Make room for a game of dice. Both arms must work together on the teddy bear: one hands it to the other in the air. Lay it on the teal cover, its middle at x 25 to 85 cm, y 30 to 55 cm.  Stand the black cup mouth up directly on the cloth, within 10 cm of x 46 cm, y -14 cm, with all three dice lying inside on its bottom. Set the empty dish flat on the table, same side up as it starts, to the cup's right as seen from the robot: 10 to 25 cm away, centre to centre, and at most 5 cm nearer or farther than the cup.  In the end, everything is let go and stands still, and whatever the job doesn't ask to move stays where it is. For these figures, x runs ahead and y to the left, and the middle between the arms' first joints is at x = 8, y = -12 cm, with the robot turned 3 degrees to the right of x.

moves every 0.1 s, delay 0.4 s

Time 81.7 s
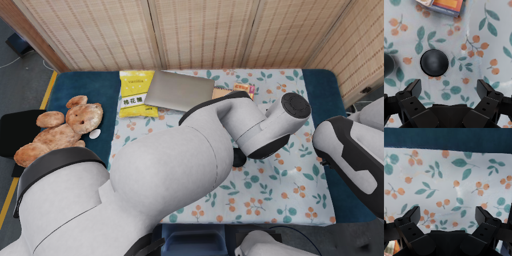C568 R605676296500600500505500400085e562558200 L555688302499600499600501505085e467571243

hold
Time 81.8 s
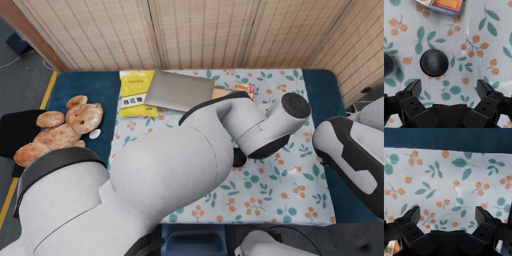C568 R605676296500600500505500400085e562558200 L555688302499600499600501505085e467571243

done
